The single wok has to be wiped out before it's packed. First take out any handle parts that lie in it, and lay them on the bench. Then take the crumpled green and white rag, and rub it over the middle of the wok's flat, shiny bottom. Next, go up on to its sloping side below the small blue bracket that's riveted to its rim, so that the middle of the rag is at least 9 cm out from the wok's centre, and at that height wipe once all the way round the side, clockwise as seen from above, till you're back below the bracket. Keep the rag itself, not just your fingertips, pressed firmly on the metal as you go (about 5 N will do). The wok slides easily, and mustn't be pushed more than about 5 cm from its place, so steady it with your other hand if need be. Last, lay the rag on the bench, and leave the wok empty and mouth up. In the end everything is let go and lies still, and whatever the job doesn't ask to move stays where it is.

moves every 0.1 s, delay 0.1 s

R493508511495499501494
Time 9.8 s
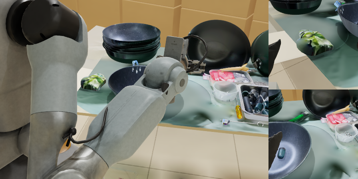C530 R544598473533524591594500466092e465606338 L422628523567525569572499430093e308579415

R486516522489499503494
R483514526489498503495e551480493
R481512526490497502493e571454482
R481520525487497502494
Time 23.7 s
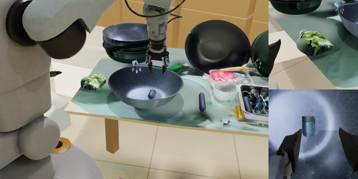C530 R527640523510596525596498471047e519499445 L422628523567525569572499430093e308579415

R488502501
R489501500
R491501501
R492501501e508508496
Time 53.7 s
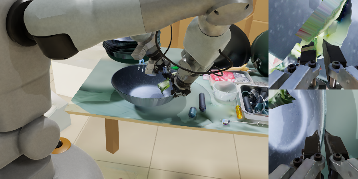C530 R539653501490581557565549441007e544526394 L540653539553584514433530568010e421560534

L500504469489504500491e502495500
L499501471490504502491
L499499471489503502491
L499498473490503503491
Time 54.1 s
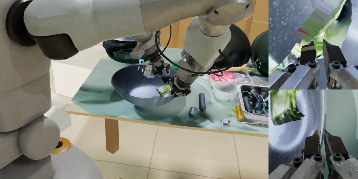C530 R539653501490581557565549441007e544526394 L539655529551586500435539565010e421560534

L496499472490503504491
L495499471491503504491e507492497
L494499472491503504491e508490497
L492499473492504505491
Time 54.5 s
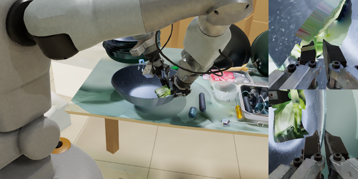C530 R539653501490581557565549441007e544526394 L536655521546588488434543562010e422559534

L490499475492503505491
L488498476492503506491
L487498476492503506491
L487500477493503506491
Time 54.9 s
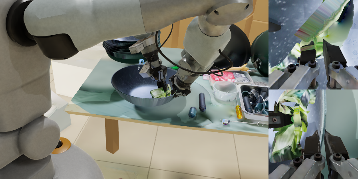C530 R539653501490581557565549441007e544526394 L530655515537590478432542560010e423558533

L487500476493503506491e506494497
L493501482495502504491e506494497
L492500486497503504491
L488500484496503505491
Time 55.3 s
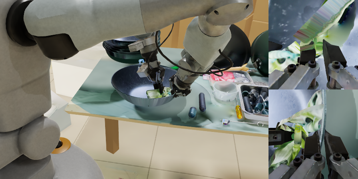C530 R539653501490581557565549441007e544526394 L525655510529591472429541558010e424556533

L488500484496503505491
L493501487497502503491
L494501487498502502491
L493501486498502503491
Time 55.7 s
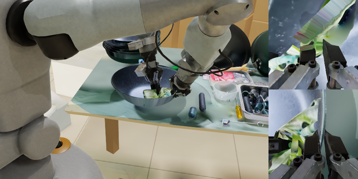C530 R539654501490581557565549441007e544526394 L522655509524592470428538558010e425556532

L492500486497503503491
L493500485497503503491
L493501486498502503491
L494500487498502502491
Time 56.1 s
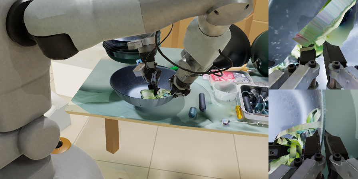C530 R538654501490581557565549442006e544526394 L519655507520593468427535559010e425556532

L497500488498502501491
L499500489
L499500489
L500500489
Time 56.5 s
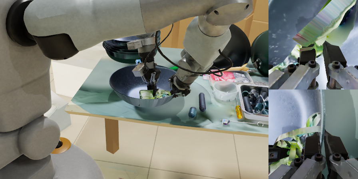C530 R538654501490581557565549442006e544526394 L517655507518593468427534559010e425555532

L500500500500500500491
L500500500
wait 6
L491499497498502504491
L482499495497503508491
L479501495499503509491
L480501495499502508491
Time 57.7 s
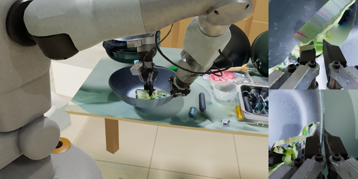C530 R538654501490581557565549442006e544526394 L512655507510594467426529560010e426556532

L479501496501502508491
L479501499503503508491
L479500502504503508491e501499499
L480501502504502507491
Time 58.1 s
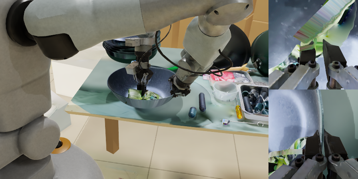C530 R538654501490581557565549442005e544526394 L504654507498595470425519563010e426556532

L479501504505502507491
L477502508506502507491
L477502510506502507491
L477502512505502507491e502484500
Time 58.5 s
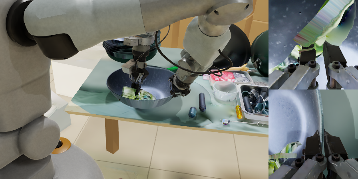C530 R538654501490581557565549442005e544526394 L497653510490597477425507565010e426553532

L479502513505502506491e503484499
L480502516507503506491
L483501516507502505491
L483502519507502505491
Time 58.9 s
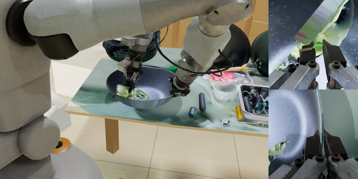C530 R538654501490581557565549442005e544526394 L490653515482597485426497567010e426548532

L483503521508502505491
L485502523508502504491
L487501523507502504491
L488501525508501504491
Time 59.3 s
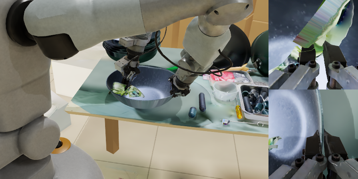C530 R538654501490581557565549442005e544526394 L486652522478597495428487568010e426546532

L491502527509501503491
L493501526509501502491
L494500527509501501491
L496500527509501501491
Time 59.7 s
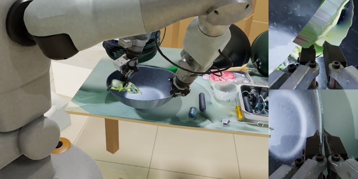C530 R538654501490581557565549442005e544526394 L484652531476597506429478567010e427546532

L498500526508501501491
L500500527508501500491
L503501526508501499491
L504501525508501499491
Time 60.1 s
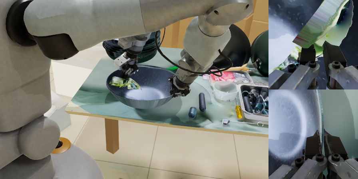C530 R538654501490581557565549442005e544526394 L485652540477596517431471566010e427546532

L507501523508500498491
L508500524508500498491
L509499524508500497491
L510499524508500497491
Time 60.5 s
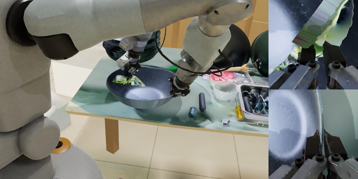C530 R538654501490581557565549442005e544526394 L489652547481594527431468565010e427549532

L512499523508501496491
L513500520507500496491
L514499519507500495491
L515501516506500494491e499508500
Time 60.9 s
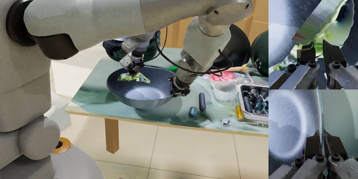C530 R538654501490581557565549442005e544526394 L495652554488592537430466563010e427554531

L517499515506501494491
L517500514506501494491
L516501512505500493491
L513500510504500494491
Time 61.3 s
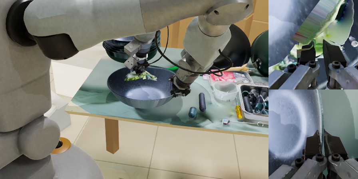C530 R539654501490581557565549442005e544526394 L503652558498590544429468562010e426558531

L510499509503500495491
R498500499 L504499508502499497491
R497500500 L502500508502499498491
R498500500 L504500508502500498491
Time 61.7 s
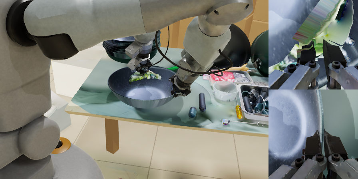C530 R539654501490581557565549441005e544526394 L508653559504589546427471562010e426558531

R498500500 L505500508502500497491
R498500500 L505499508502499497491
R498500500 L504498507502499497491
L505498507502499497491
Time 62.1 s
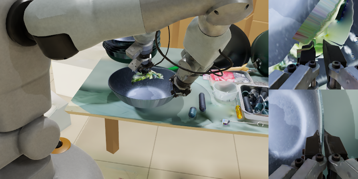C530 R539654501490581557565549441005e544526394 L510653559508588547427473563010e426559531

L502498507
L499498507
L499498507
L499499507
L500500500500500500491
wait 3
L500500502
L500500502
L500499502
L499499502
hold
hold
L498487495495499500491
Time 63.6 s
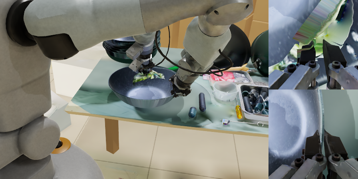C530 R539654501490581557565549441006e544526394 L512653559510588547426474563010e426559531

L497474488491497499491
L497465490488495498491
L495467490486494498491e492468509
R501500500500500500514 L491468496486491498491e490465509
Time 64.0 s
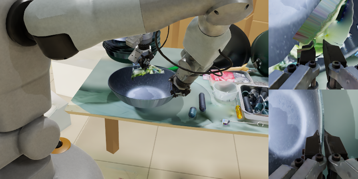C530 R539654501490581557565549441006e544526394 L509644554508594534423484561010e422554534

R501500500500500500513 L489466502487490498491
R502500500500500499525 L486470503486490498491
R504499501501501499518 L485472503485490498491
R505491495501501499513 L478480507491487498491e479475510
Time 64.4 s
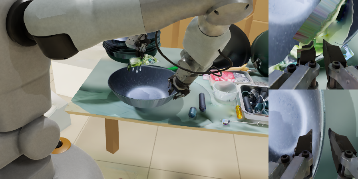C530 R538654501489582557565549442024e544526393 L503632554506599514414498551010e416544538

R505483489500500500506 L471489513498483499491e475472511
R503487493 L479496509501491501491
R503488494e498503481 L480500504499492500491
R503486490e497504475 L473500506499488500491
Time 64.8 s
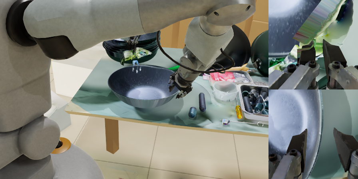C530 R539649497489582557565549442033e543525388 L494628557505599511406501534010e408537542

R504485494 L474499510500489500491e481481505
R503484495501500499505 L476499507500490500491e483477503
R503483491501500499505 L471499510501487500491
R503486492 L474500510500489500491
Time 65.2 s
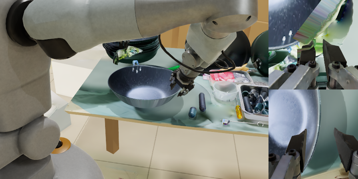C530 R540644494490582557565549442036e541526380 L483628561504599512401502517010e400531545

R503487492 L476501507499490500491
R503484490 L472500508499487500491e481484501
R504486493 L475500508500489500491e485481500
R502493498 L478507509501489500491
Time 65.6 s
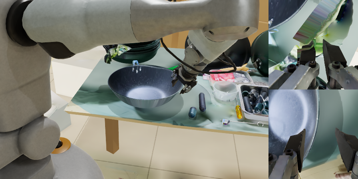C530 R540638490490581557565549442038e539527372 L472628565501599511400502499010e392529546

R501498500 L476517507500486500491
Re500493504 L479516506499489501491
R502500500e500492505 L487521502499491500491
R502499500 L491528503499488499491e502505501
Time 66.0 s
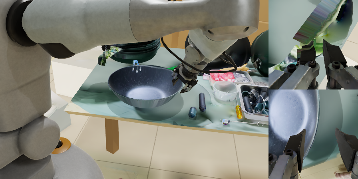C530 R541638489490581557565549442038e539526371 L465633568499599512402502482010e387528547

L487531503499488501491e502506501
L490530504500494501491
L498529500
Re500491506 L497527499
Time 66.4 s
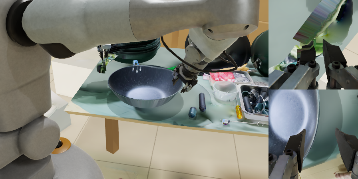C530 R541637489490581557565549442038e539526372 L461645569498599512405502470010e387532548

Re500490507 L499515499500499501491
L501512499
L502513499
L500514498
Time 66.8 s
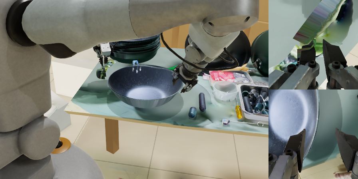C530 R541637489490581557565549442038e539524373 L461652570498599512405501469010e389536548

L500511499
L501507499
Re500491507 L501507499
Re500490507 L502508499
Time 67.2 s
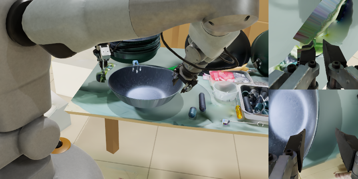C530 R541637489490581558565549442038e539523373 L460656570497599512405501469010e389538548

L501508498
L501508498
L502506499
L501503499500501499540
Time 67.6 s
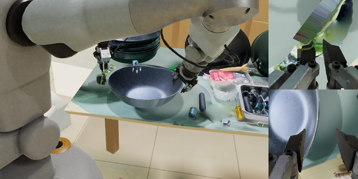C530 R541637489490581557565549442038e538521375 L460659570497599512405501469010e390540548

L501501499500501499540
L500500498500500500540
L501500498500500500523
L501500498499500500511
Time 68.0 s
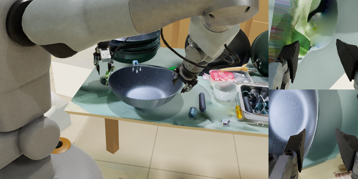C530 R541637489490581557565549442038e538521375 L461659570498599512405502469049e390540548

L501500498499500500505
hold
hold
hold
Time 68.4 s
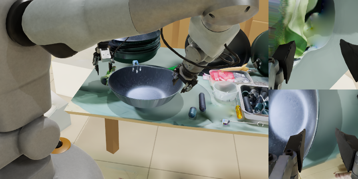C530 R541637489490581557565549442038e538521375 L461659569498599511405502469055e390540548

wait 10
L500486500
L500472500
L501463502
L500464501
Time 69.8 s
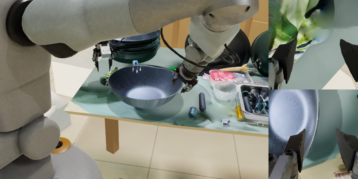C530 R541637489490581557565549442038e538521375 L461652569498599511405501469055e389536548

L499466500
L500466500
L500480501
L500493501
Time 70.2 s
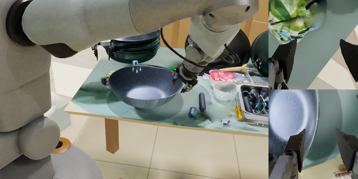C530 R541637489490581557565549442038e538521375 L461639569498599511405501469055e386529548

L497501499
L498501499
L498501500
L498501501
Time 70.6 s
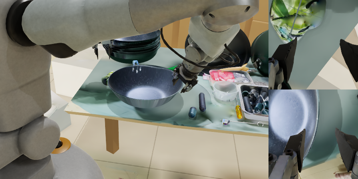C530 R541637489490581557565549442038e538521375 L461638569498599511405502469055e386529548

hold
hold
hold
hold
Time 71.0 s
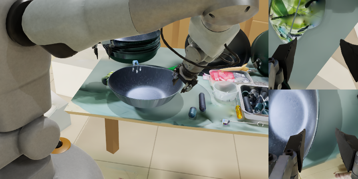C530 R541637489490581557565549442038e538521375 L461638569498599511405502469055e385529548

hold
hold
hold
hold
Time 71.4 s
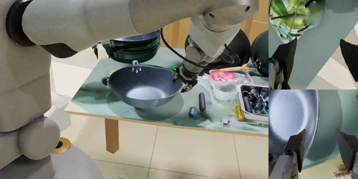C530 R541637489490581557565549442038e538521375 L461638569498599511405502469055e385529548

hold
hold
hold
hold
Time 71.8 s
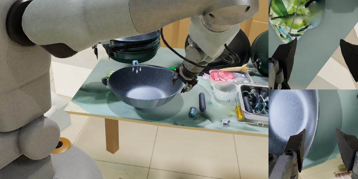C530 R541637489490581557565549442038e538521375 L461638569498599511405502469055e385529548

hold
hold
hold
hold
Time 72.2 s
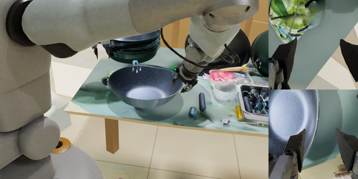C530 R541637489490581557565549442038e538521375 L461638569498599511405501469055e385529548

done
